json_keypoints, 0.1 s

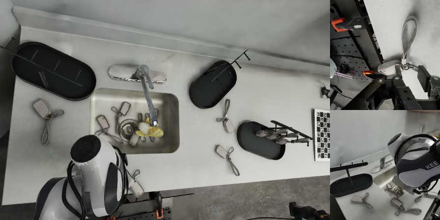R 320 61 217, -34 -40 -85, 93 -25 -25, 30. Camera 441 204 1018, 15 -36 -92, -4 -93 36
{"arm": {"points": [361.1, 108.8, 319.0, 296.7, 67.1, 223.4, 343.8, 54.4, 210.5]}}

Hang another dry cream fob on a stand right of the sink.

{"arm": {"points": [356.2, 106.4, 313.6, 290.6, 66.6, 217.9, 338.1, 54.9, 203.8]}}
